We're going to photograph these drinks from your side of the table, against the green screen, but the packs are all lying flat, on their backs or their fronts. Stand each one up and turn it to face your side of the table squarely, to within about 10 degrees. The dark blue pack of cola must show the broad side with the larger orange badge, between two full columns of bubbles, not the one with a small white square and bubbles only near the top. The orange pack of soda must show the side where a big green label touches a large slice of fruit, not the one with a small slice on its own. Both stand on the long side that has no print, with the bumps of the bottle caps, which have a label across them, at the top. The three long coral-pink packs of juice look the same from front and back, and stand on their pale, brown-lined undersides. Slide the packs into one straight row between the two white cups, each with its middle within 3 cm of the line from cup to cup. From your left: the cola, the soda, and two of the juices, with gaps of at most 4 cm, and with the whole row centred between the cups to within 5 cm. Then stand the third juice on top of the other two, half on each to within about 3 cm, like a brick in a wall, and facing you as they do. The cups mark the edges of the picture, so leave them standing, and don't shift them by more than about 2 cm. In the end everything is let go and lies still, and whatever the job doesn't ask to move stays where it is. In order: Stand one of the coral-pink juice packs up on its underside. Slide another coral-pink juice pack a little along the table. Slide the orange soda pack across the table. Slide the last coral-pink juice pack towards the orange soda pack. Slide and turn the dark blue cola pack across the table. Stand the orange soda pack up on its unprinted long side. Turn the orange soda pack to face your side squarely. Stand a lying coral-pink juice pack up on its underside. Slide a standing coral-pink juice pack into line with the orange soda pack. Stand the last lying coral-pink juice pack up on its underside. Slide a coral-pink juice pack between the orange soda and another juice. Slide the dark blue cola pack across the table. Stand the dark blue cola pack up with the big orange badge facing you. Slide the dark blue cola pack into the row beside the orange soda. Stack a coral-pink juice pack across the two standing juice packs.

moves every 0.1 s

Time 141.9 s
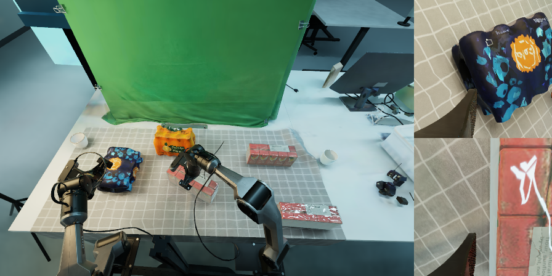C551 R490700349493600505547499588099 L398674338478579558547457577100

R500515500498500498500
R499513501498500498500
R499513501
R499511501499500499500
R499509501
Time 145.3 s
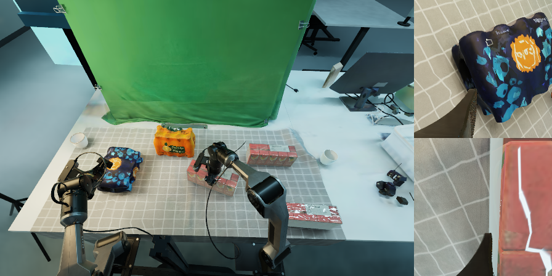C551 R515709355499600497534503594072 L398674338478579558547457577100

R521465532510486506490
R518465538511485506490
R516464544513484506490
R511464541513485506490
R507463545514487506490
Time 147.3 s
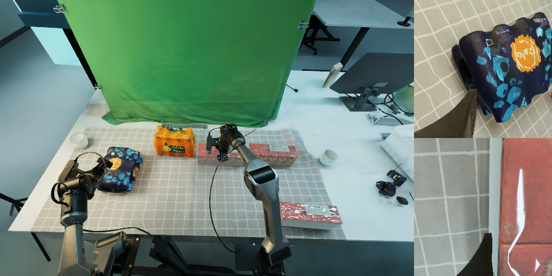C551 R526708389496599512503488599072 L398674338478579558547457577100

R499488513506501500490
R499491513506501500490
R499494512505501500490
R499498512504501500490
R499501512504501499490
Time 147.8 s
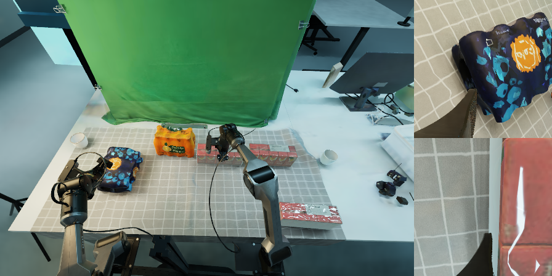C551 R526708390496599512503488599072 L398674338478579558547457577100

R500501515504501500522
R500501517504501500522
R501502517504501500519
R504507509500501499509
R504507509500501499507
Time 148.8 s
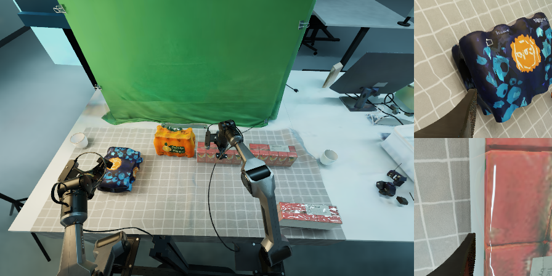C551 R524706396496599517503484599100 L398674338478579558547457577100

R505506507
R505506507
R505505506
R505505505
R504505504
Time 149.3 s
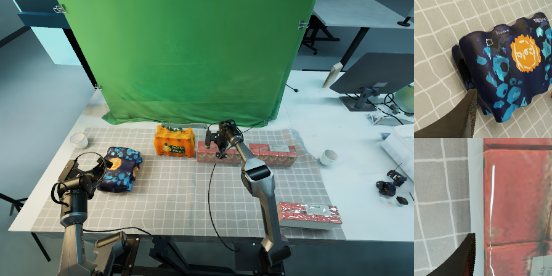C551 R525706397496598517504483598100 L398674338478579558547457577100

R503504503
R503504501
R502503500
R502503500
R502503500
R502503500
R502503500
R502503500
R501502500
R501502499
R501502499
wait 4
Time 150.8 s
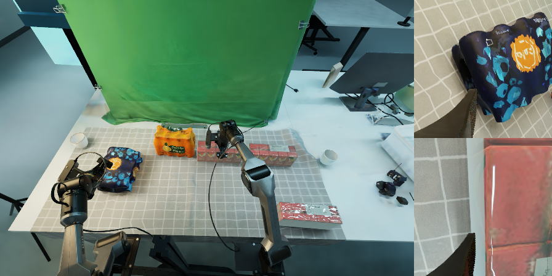C551 R525707398496598518504482598100 L398674338478579558547457577100

hold
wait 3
R500485497503500501500 L486501518495495495500
R500470496506499502500 L473502536490490491500
R499453495509499504500 L464508548488487489493
R498438494512498505500 L462515550487486488493
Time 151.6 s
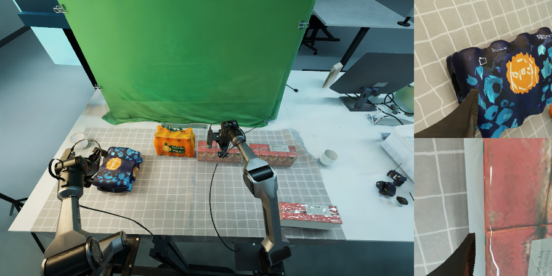C551 R527703398495597523505477597100 L390675350480586548536461585095

R511436492512502506500 L461526546486486489494
R524441490510506506500 L461530543486486489500
R539452485507511505500 L461537538487486490500
R548460480504515505500 L462541534487487491500
R550466474503516506500 L474529520491491495500
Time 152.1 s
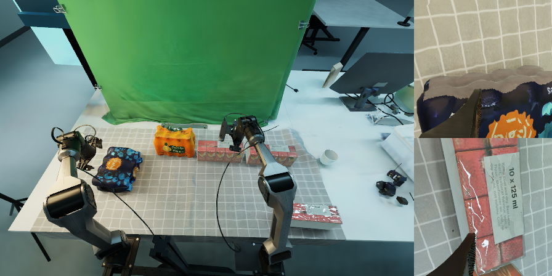C551 R543684396495593537518464592100 L376689368486595529515473595091

R550467471503517506500 L487515508494495498500
R548469466503518507500 L495503500497498499500
R545471463503518507500 L498499498
R543474458504519507500 L498500498
R541476456504519507500 L499501498
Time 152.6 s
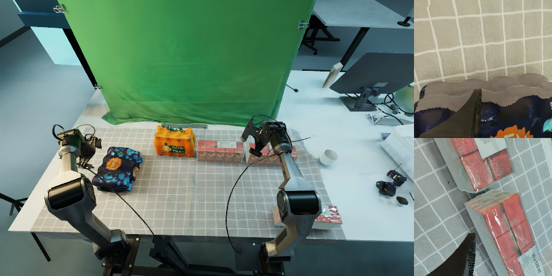C551 R568674383503590543543460581100 L374691369487596526513476596091

R538480452504519508500 L499501499
R537482450505519508500
R533486446505520508500
R530489444506521508500
R525493442507521508500
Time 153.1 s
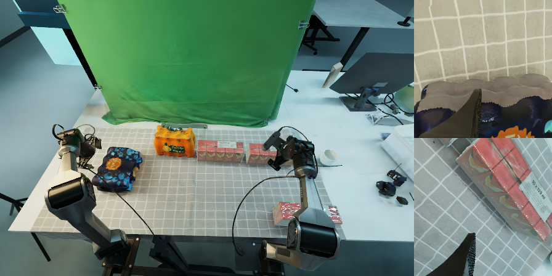C551 R587670363513587549566456561100 L374691369487596525512477597091

R522497440507522508500
R518502439508522508500
R515506438508523507500
R510512438509523507500
R506516439509524507500
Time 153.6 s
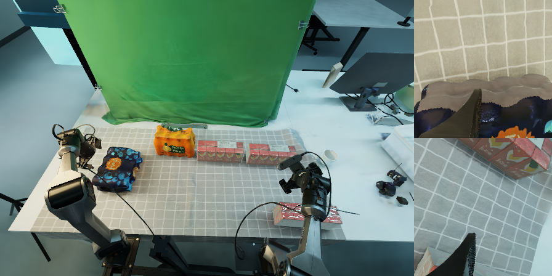C551 R597672340525582551582454534100 L374691369487596525512477597091

R499511460507515506500
R494504481505507505500
R490499495503501504500
R489498499502499504500
R489498499501499504500
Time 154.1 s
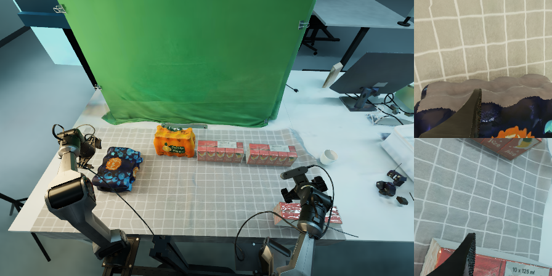C551 R600675330531580552587454519100 L374691369487596525512477597091

R489498499501499504500
R490499499501499503500
R492500499
R495500499
R498501499
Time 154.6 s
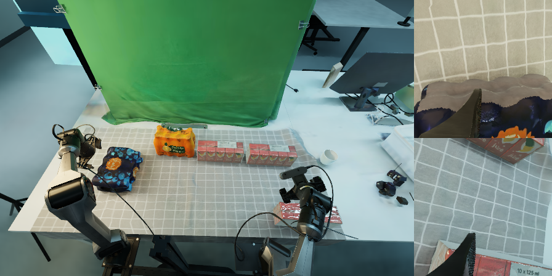C551 R597674330529580553588456519100 L374691369487596525512477597091

hold
hold
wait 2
L499513499497500499500
L498527498494501497500
L498536497491501495500
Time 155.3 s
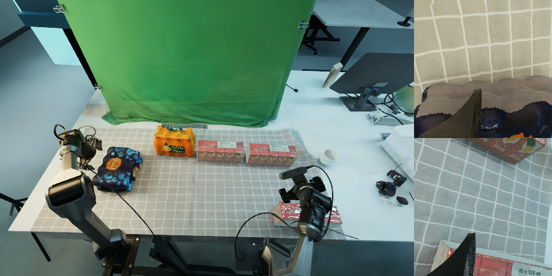C551 R597674330528580553588456519100 L373695369489597521512481597091

L498538497491502495500
L499535497492502495500
L500531498492502495500
L506523498494502496500
L512514499496501497500
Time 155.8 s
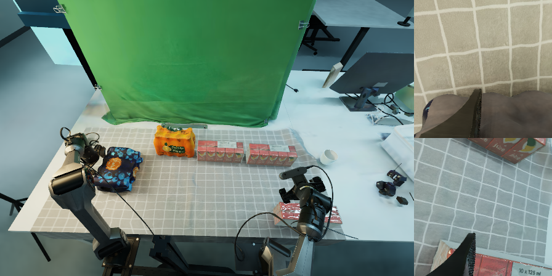C551 R597675329528580553588456519100 L372708368494599510512491599091

L523506501498504498500
L533505501498507498500
L543505501498510497500
L552506502497512496500
L558509501495514495500
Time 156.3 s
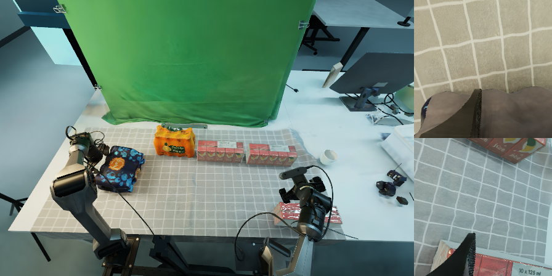C551 R597675329528580553588456519100 L377705369491599512519490598091

L560514498494514494500
L562518494492514493500
L563519491492513492500
L564519486491513492500
L563519483490513493500
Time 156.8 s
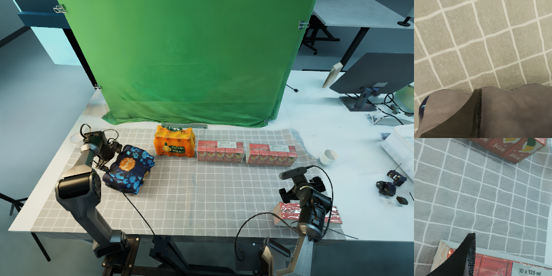C551 R597675329528580553588456519100 L391704372492599515535489593091

L562520479489511492500
L561520475488509492500
L559520470488504493500
L558520466487501493500
L557520463487499493500
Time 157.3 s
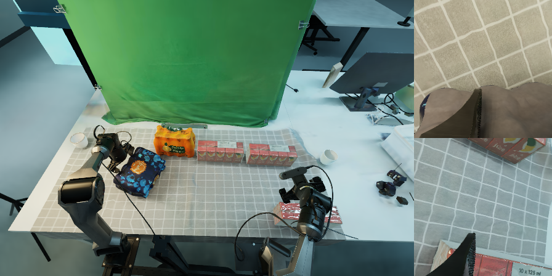C551 R597675329528580553588456519100 L406704369494599514539489591091

L555520462487499493500
L554520462487498494500
L553519461487498494500
L552519462488498495500
L550519462488499495500
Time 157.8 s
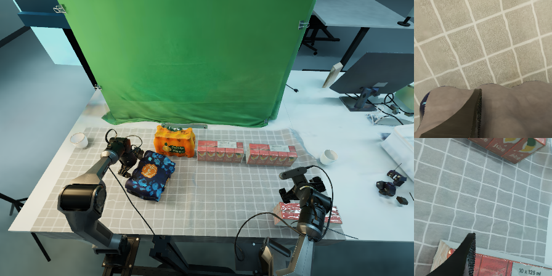C551 R597675329528580553588456519100 L419704363496599512534490593091

L547519463488499496500
L543519465488500496500
L542519465489500496500
L541519465489500497500
L541519465489501497500
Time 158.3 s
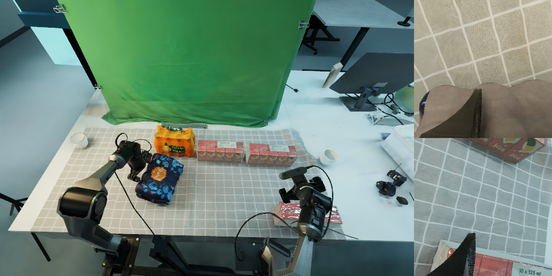C551 R597675329528580553588456519100 L429704359497599512530490595091

L541519465489502497500
L532518468489503497500
L524518471489503498500
L517517474489503498500
L515517475490503498500
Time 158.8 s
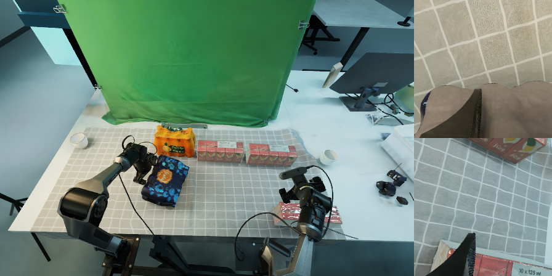C551 R597675329528580553588456519100 L436705356498599511529490595091

L514517475490504498500
L514516476490504498500
L514515476490504498500
L514515477490504498500
L514514478490504498500
L514514478491504498500
L514514478491504498500
L514514478491504498500
L514513479491504498500
L514513479491504498500
L514513479491504498500
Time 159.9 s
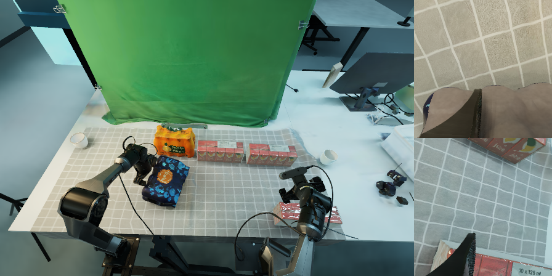C551 R597675329528580553588456519100 L436706355497600509529492595091

L514513479491504498500
L514513479491504498500
L514513479491504498500
L514513479491504498500
L513512479491504498500
L513512480491504498500
L513512480491504498500
L512512481492504498500
L511512481492504498500
L510511482492504498500
L510511482492504499500
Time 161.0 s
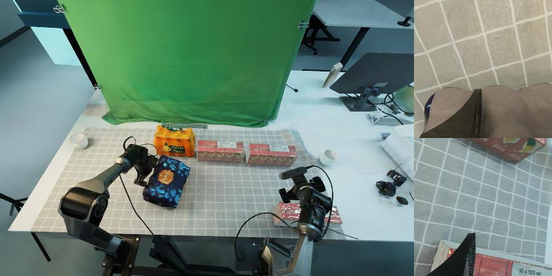C551 R597675329528580553588456519100 L437706354498600508529493595091

L510510483493504499500
L509510483493504499500
L509510483493503499500
L509510484493503499500
L508510484493503499500
L508509484493503499500
L508509484493503499500
L508509484493503499500
L508509485493503499500
L508509485493503499500
L508509485493503499500
L508509485494503499500
L508509485494503499500
L508509485494503499500
R492504519499489494500 L499507489494503499500
R485507539499477488500 L491506492494503499500
R475510551500469484500 L483505495494503499500
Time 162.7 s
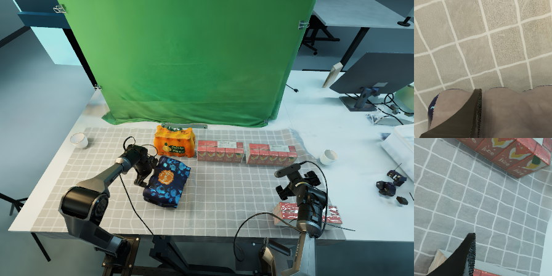C551 R593675337525578558582451531100 L436708353499600505530496595091

R471513554500466482500 L477503499495503499500
R462514551501466482500 L482488502502502499500
R455514549503465482500 L488472506510501498500
R448516543504466483500 L494455509517500498500
R444514539505466484500 L496446509521499498500
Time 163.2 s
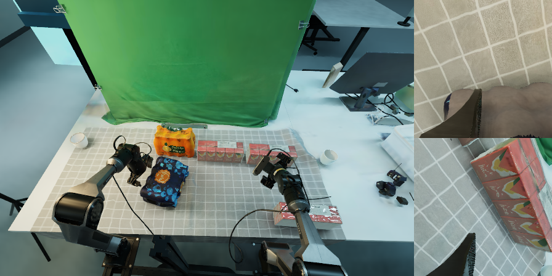C551 R578681356512573567549437560100 L432703353501600508533492594091

R440514532505467486500 L484447505522499499500
R437515527505467487500 L470450502522500501500
R434515520506468488500 L455457493521501505505
R432516514507468489500 L446464486521502508505
R431516507507469490500 L444468479521503512506
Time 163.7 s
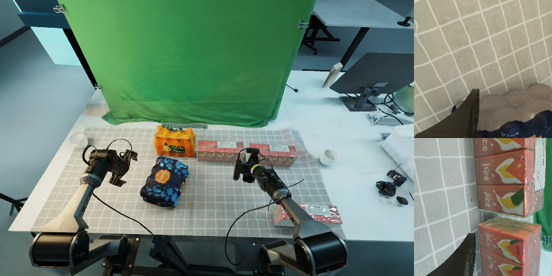C551 R552687367491567573508427568100 L420686351500594533534469589095

R431516502507469491500 L444468476522503515500
R431516496507470492500 L447469470521502520500
R431516491507470493500 L449470466520501523500
R432516485507471494500 L465478478514501517500
R433516480507471495500 L481486491508501511500
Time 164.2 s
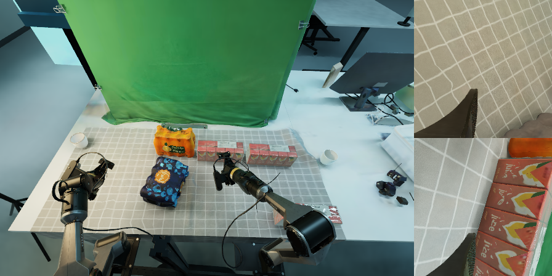C551 R521693365464562570470422554100 L400676338481581555546458578098

R435517474507471496500 L492490500505500505500
R436517470507471496500 L495493502504499503500
R439517465507472497500 L495493503504499502500
R441517461507472497500 L495493503504499502500
R444516456507472498500 L496495502503499502500
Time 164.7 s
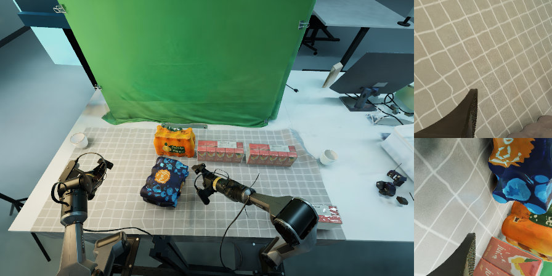C551 R495700353441558556450419531100 L399675338479580557547457577098

R447517453506473499500 L498496501
R465512467504482499500 L499497500
R483507483502490499500
R495504495501496499500
R499503499
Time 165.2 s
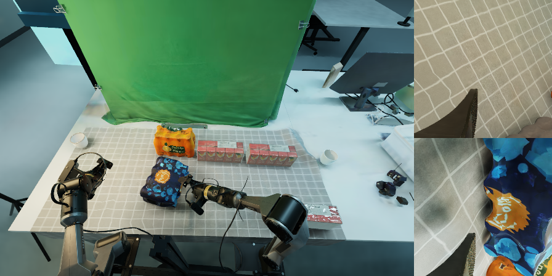C551 R483703343431556545445418516100 L398674338479579558547456577098

R499503500
R500502500
hold
hold
hold
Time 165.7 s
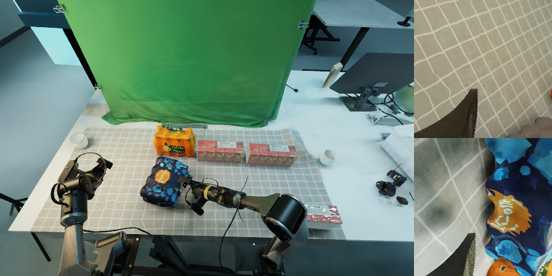C551 R483703342431556545444419516100 L398674338479579558547456577098

hold
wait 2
R495505503500500503500
R490509504501500505500
R491507503501500504500
R491506504502500504500
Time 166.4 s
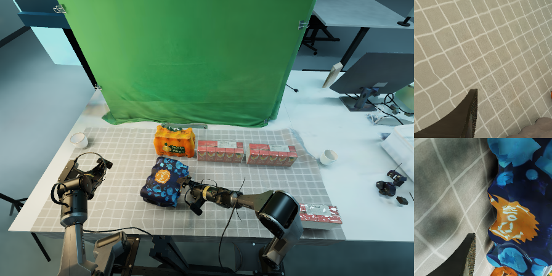C551 R481706343429554544446417515100 L398674338479579558547456577098

R491506503501500504500
R490506503502500504500
R491503502502500503500
R492502502502500503500
R493503501501500503500
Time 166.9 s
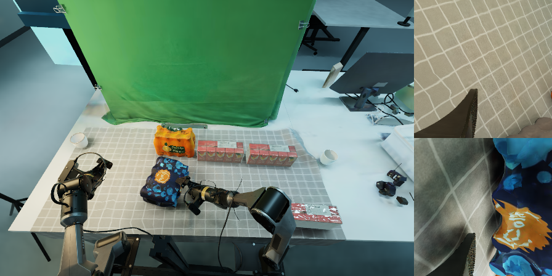C551 R479709345426550545450414515100 L398674338479579558547456577098

R494504500501500503500
R495507500
R496507499
R497506499
R498506498
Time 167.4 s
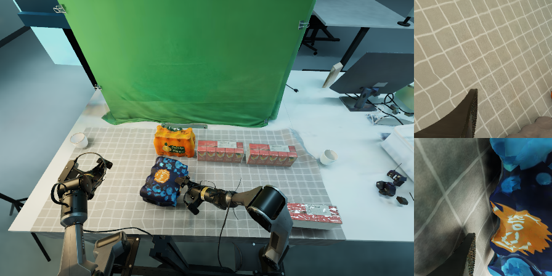C551 R478709345425547546454412514100 L398674338479579558547456577098

R498506498
R498506498
R498506498
R498506498
R499505498
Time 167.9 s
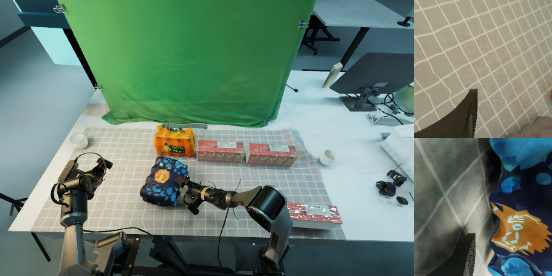C551 R478709346425547546454412514100 L398674338479579558547456577098

R499505497
R499505497
R499505497
R499505498
R499505498
R499505497
R498503498501500502500
R496500498502500506500
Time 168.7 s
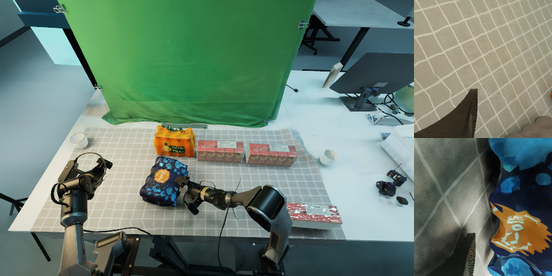C551 R477709346424545547455412513100 L398674338479579558547456577098

R494500499502499508500
R492500499502499507500
R491500500502499506500
R491499500502500505500
R490499500502499504500
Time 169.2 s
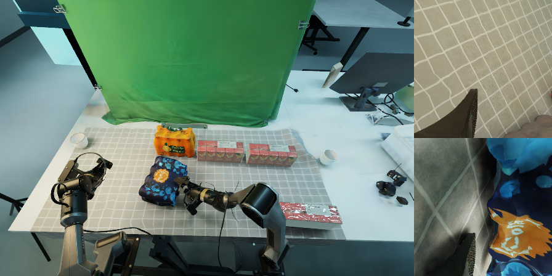C551 R475710346421537548463408512100 L398674338479579558547456577098

R489498500502499504500
R488497501502499503500
R487497501
R489497500
R490497500
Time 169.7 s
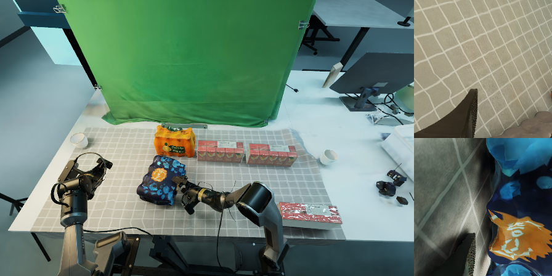C551 R472710347420534549466406511100 L398674338479579558547456577098

R489496500501499501500
R490496500
R494497499
R499498500
R500498500
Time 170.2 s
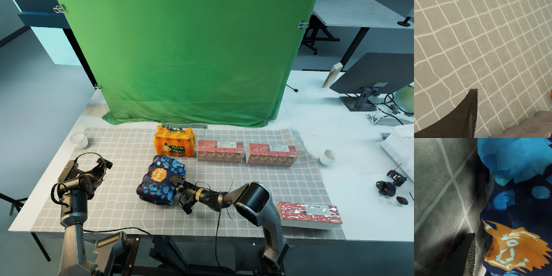C551 R470709347419533548467406510100 L398674338479579558547456577098

R500498500
R500498500
R500498500
R500498500
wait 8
R500499500500500501481
